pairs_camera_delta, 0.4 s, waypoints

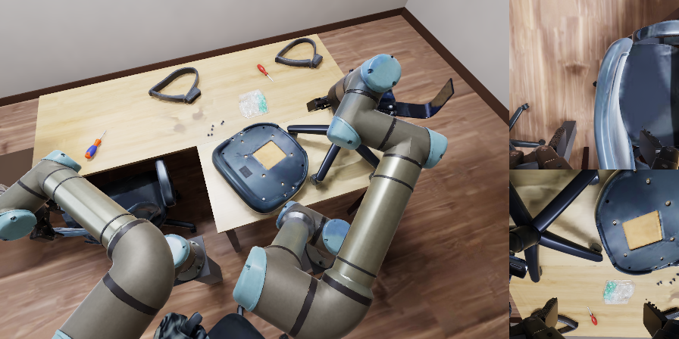R 226 -208 825, -11 -4 99, -96 26 -10, 87. L -649 183 849, 3 46 89, -26 -86 45, 76. Camera 1083, -2 -46 -89

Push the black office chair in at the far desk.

done
